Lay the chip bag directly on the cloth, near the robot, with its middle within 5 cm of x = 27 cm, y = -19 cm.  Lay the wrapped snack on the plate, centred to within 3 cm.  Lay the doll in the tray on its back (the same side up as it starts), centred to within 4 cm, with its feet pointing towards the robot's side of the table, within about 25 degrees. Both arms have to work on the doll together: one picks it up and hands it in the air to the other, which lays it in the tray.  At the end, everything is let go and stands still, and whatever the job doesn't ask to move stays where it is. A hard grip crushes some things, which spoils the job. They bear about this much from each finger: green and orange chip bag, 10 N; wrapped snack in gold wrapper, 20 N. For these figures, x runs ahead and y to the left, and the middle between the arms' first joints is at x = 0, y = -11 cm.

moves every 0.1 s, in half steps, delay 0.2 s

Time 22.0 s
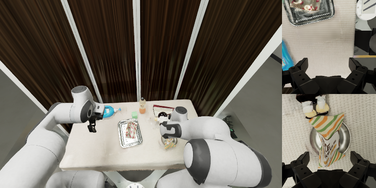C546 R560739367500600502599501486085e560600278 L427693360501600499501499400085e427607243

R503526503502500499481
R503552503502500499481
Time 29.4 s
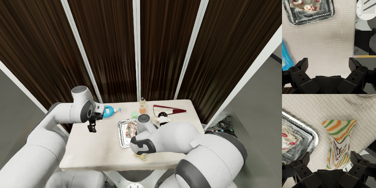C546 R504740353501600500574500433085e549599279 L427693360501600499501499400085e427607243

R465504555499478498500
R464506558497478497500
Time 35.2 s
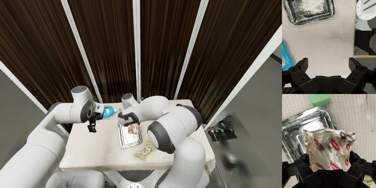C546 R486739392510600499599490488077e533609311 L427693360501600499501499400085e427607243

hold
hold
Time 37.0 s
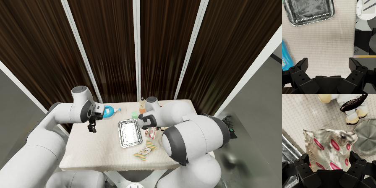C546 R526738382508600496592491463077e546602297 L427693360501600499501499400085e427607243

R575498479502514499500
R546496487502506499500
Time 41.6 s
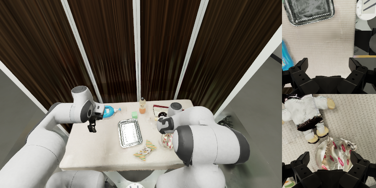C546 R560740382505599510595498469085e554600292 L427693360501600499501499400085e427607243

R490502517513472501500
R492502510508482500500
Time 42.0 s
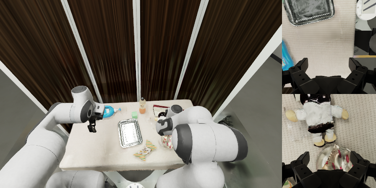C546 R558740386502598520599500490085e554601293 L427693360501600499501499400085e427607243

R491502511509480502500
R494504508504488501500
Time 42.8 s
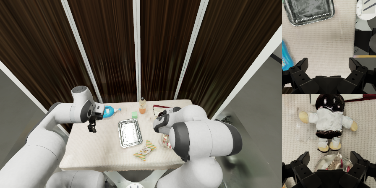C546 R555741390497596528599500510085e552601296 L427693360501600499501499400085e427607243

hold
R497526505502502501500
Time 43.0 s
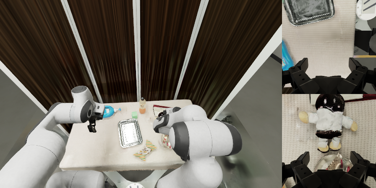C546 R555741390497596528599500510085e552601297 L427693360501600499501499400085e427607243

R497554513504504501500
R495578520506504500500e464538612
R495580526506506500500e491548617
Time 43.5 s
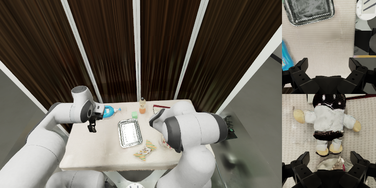C546 R556750393498595531600499508085e548606310 L427693360501600499501499400085e427607243

R490540509
R496534516
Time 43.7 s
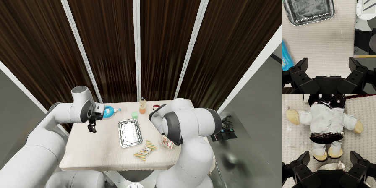C546 R556754394498595531600500507085e549608315 L427693360501600499501499400085e427607243

R499524511501500502460
R501512504501502502460
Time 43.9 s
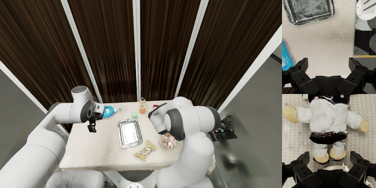C546 R555758394498595532600500507085e553611320 L427693360501600499501499400085e427607243

R494494502502500499460
R492494500500500500464
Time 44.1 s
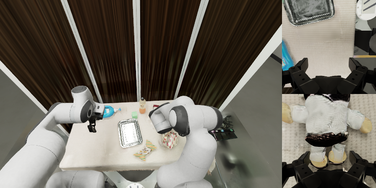C546 R556761395498595531600500506072e558614324 L427693360501600499501499400085e427607243

R497500497498500501472
R498498499501500502473e499500498
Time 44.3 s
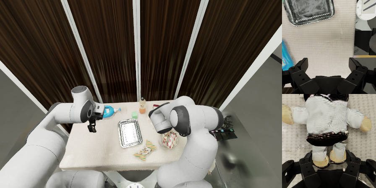C546 R555760396498595532600500506062e558614324 L427693360501600499501499400085e427607243

R498480501500500500473e478486481
R504466499
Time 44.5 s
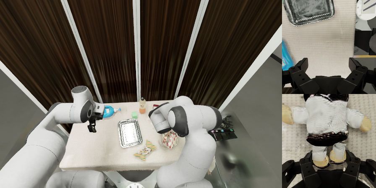C546 R555760395498595532600500506062e556613323 L427693360501600499501499400085e427607243

R488438501
R478444496
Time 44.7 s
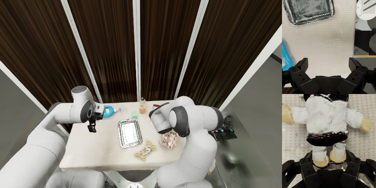C546 R556759395498595532600500506062e555612321 L427693360501600499501499400085e427607243

R493448490
R492454492
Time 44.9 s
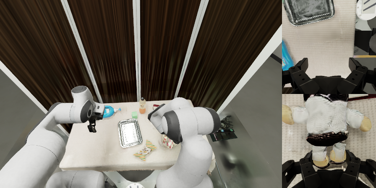C546 R553750396498595532600500507062e548607313 L427693360501600499501499400085e427607243

R469446492
R470472488
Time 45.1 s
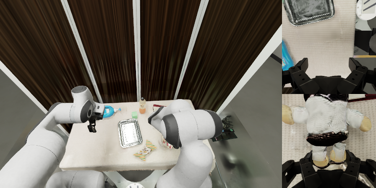C546 R554748395499595532600499506062e547605308 L427693360501600499501499400085e427607243

R496496495
R507502502
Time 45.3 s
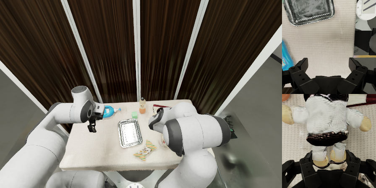C546 R550743394498595532600500507062e548603302 L427693360501600499501499400085e427607243

R497498503
R496498501
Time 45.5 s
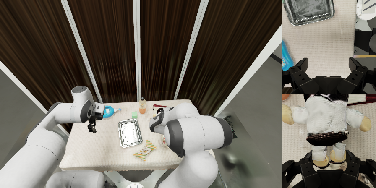C546 R551743394498595532600500506062e549603301 L427693360501600499501499400085e427607243

R496498501
hold
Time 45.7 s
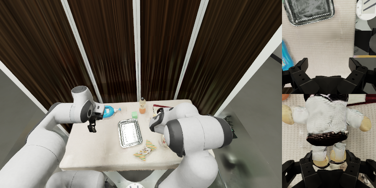C546 R551743394498595532600500507062e548603301 L427693360501600499501499400085e427607243

hold
hold
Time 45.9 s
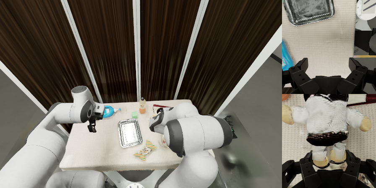C546 R551743394498595532600500506062e548603301 L427693360501600499501499400085e427607243

hold
hold
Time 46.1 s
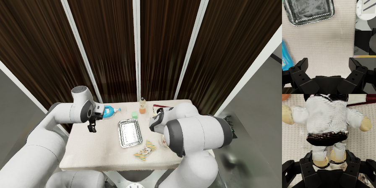C546 R551743394498595531600500506062e548603301 L427693360501600499501499400085e427607243

hold
R473500491500496500490 L516508514499510498500
R448500483500494500490 L530516527497520497500
R429498476500492500490 L542522538496522495500
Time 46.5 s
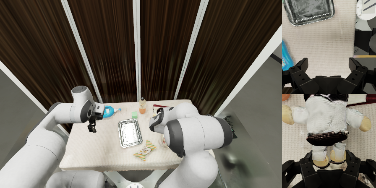C546 R549742394498595531600500507062e548602301 L428693361501600499498499400085e427606245

R436498478500492500490 L540518539497524497500
R441498481500494500490 L537516535499524496500
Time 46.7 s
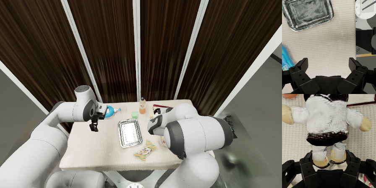C546 R543742392496595531600501510062e548602300 L432695364502600497491498400085e426605248

R436498480498492499490 L538516533496524495500
R432498477498492499490 L539520537496524495500
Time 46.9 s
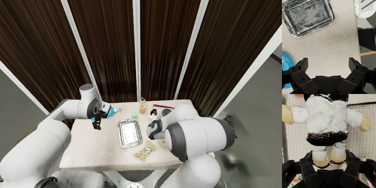C546 R536742390496595531599501513062e549602298 L436697368503600496482497402085e425603254

R434496479498494501490 L539518537496522495500
R435498481500492500490 L539518537499522496500
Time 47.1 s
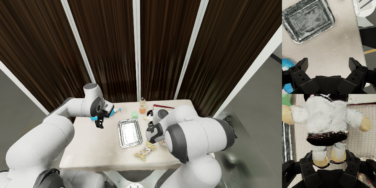C546 R529742388495595530599500516062e548602297 L440699371505600495473496404085e425601260

R434500479499492498490 L539518535497524497500
R435498481498492499490 L539518535496524495500
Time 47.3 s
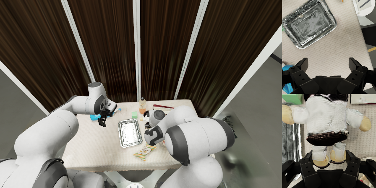C546 R522742385494595529598501519062e548601296 L444701375506600494465496407085e425600266

R435498481498492499490 L539518537496524495500
R433498481498492501490 L537518537498524494500
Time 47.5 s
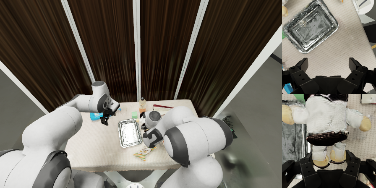C546 R515742383493596529598500522062e547601296 L448703378506599492456495410085e426599272

R434500479498494501490 L539518535497524497500
R441500483498494501490 L544522540496526495500
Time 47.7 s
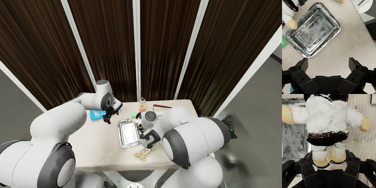C546 R506741380492596528597500526062e545601296 L453706383507599490446496416085e427599280

R444500486500494500490 L548522545496528495500
R462502492 L537518535496522495500
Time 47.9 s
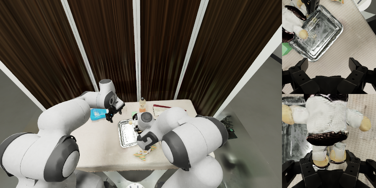C546 R499741378491596527596501528062e544601295 L458708387508599488437496422085e429600286

R486504495 L536516534497522497500
L541516536496528495500
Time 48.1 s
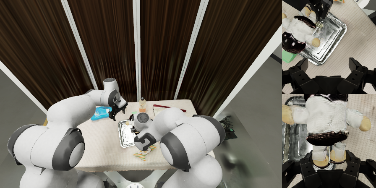C546 R495741377491596527596501529062e543602295 L461710390508599487432496427085e430600291

L539516535497522497500
L539520537497522497500
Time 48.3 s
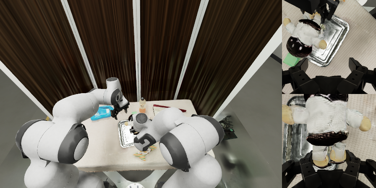C546 R494741377491596527596501529062e542602296 L465711393509599485425497434085e431601296

L541518536496528495500
L538516531497520497500
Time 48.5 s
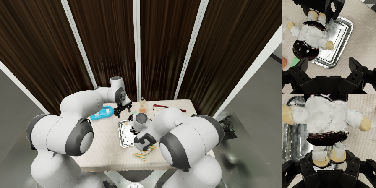C546 R495741377491596527596501529062e542602296 L469714397509598484420497440085e434603303

L533518530497518497500
L526512526497520497500
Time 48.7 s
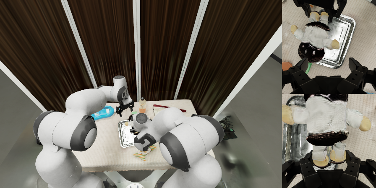C546 R495741377491596527596501529062e542602296 L474716401509598482414498448085e435605307

L526510528497518497500
L523512525498514499500
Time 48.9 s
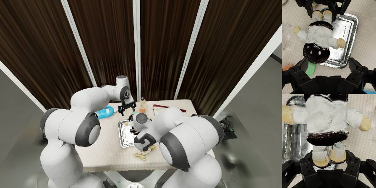C546 R495741377491596527596501529062e542602296 L477718403509598481411499455085e437607312

L512506513498508501500
L510502508498508501500
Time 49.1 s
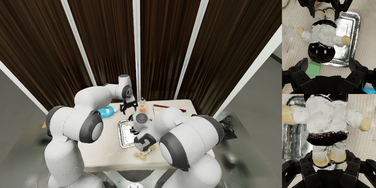C546 R495741377491596527596501529062e542602296 L480720407509597479408500461085e438610316

L511502509499508498500
L511508511500506500500
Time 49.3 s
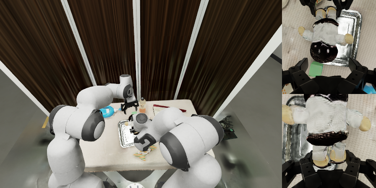C546 R495741377491596527596501529062e542602296 L481719408508597478407500464085e439611318

L509508510500506500500
L511504509500508500500
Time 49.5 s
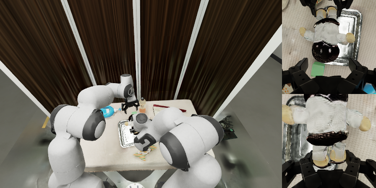C546 R495741377491596527596501529062e542602296 L482720408508597478406500465085e439611319

L509502510498506499500
L507504509498506501500
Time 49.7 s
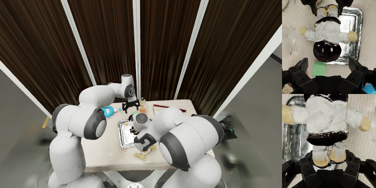C546 R495741377491596527596501529062e542602296 L483721409508597478405500468085e440612320

L504504505
hold
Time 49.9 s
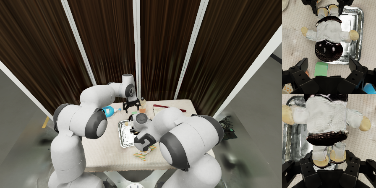C546 R495741377491596527596501529062e542602296 L484721410508597477405500470085e440613321

hold
hold
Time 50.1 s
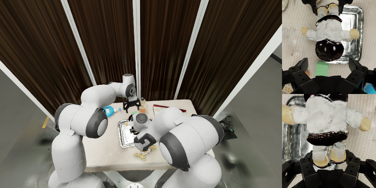C546 R495741377491596527596501529062e542602296 L484722411507597477404500471085e440613322

hold
L493526498494494502500
L489550497490490503500
L492544500494494502500
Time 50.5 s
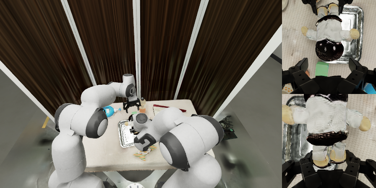C546 R495741377491596527596501529062e542602296 L484722410507597476405500470085e441614322

L502534499
L506524492
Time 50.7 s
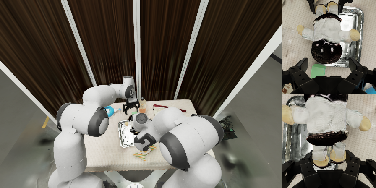C546 R495741377491596527596501529062e542602296 L482728410507596473406497467085e441615325

L503536489
L500536494
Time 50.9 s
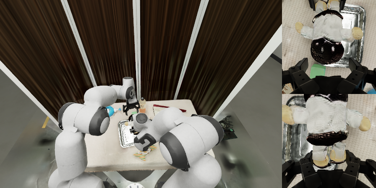C546 R495741377491596527596501529062e542602296 L483730410507596473406497467085e441616326

L501518498
L503512497
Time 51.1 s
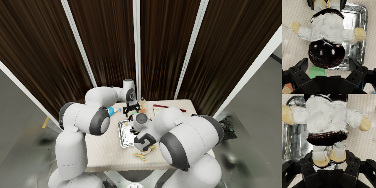C546 R495741377491596527596501529062e542602296 L483735408506596473406497467085e442617327

L503512497
L503518495
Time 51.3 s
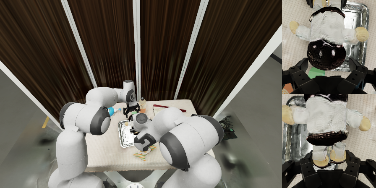C546 R495741377491596527596501529062e542602296 L483736408506596473406497467085e442617327

L501518496
L501516498
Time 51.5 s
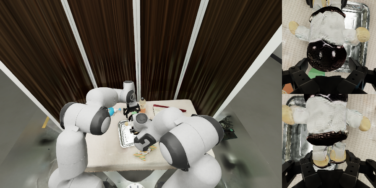C546 R495741377491596527596501529062e542602296 L483737408506596473406497467085e442617327

L503514497
L504510499
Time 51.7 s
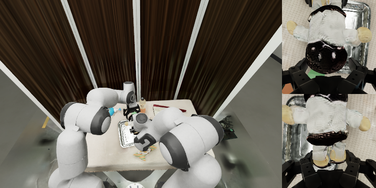C546 R495741377491596527596501529062e542602296 L483739407506596473406497467085e442618327

L502504499499500498460
L500500500499500498460
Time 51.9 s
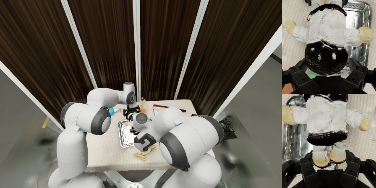C546 R495741377491596527596501529062e542602296 L483740407506596473406497467085e442618328

L500500500499500498463
L500500500500500500473
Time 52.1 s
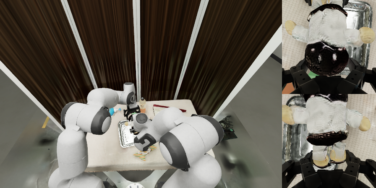C546 R495741377491596527596501529062e542602296 L483740407507596473406497467076e442618328

L500502500500500500478
L500502500500500500478
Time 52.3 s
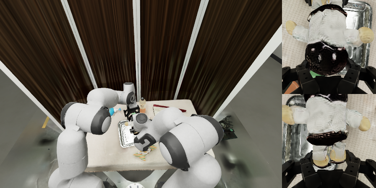C546 R495741377491596527596501529062e542602296 L483740407507596473406497467067e442618328

L500502500500500500478
hold
R501498502500500500524
R501498502500500500524
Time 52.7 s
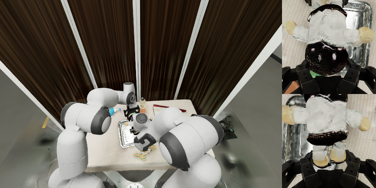C546 R495741377491596527596501529061e542602296 L483740407507596473406497467067e442618328

R501498502500500500524
R501500498498498499516
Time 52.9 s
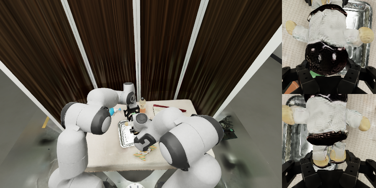C546 R495741377491596527596501529065e542602296 L483740407507596473406497467067e442618328

R503482489498498499507
R502456485
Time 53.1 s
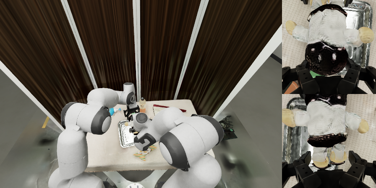C546 R495741377491596527595500530085e543602295 L483741407507596473406497467067e442618328

R516438481498500499500
R528438480493500498500
